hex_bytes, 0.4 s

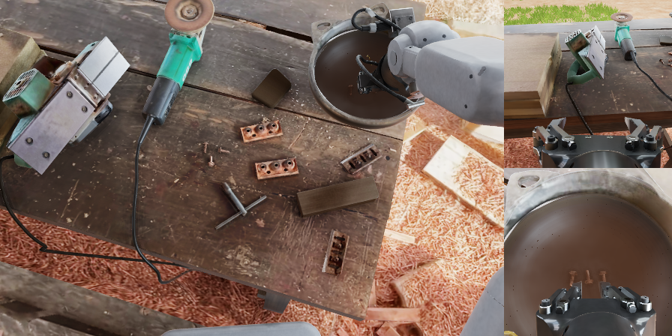R 244 834 542, -5 93 37, 99 0 14, 24. L -484 716 161, 27 59 76, 94 1 -34, 88. Camera 861, 0 92 40, 100 0 0

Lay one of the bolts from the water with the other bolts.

7F9805868800800800BAE800800800800800800000
